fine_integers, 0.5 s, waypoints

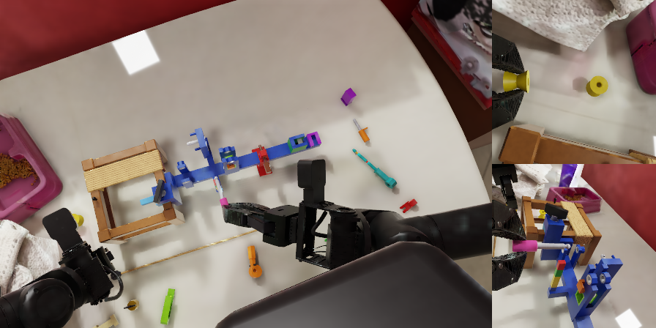R 266 32 196, 51 62 -60, 2 -70 -71, 14. L 273 373 60, 19 31 -93, 25 -94 -26, 21. Camera 168 29 942, 23 -8 -97, -33 -94 0
26570,3230,19642,-22775,2356,-6357,1449,27312,37295,5987,-28164,-3130,-3325,2111

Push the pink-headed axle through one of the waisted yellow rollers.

28227,9519,13123,-21486,2695,-5943,0,27306,37307,5983,-28165,-3131,-3322,0
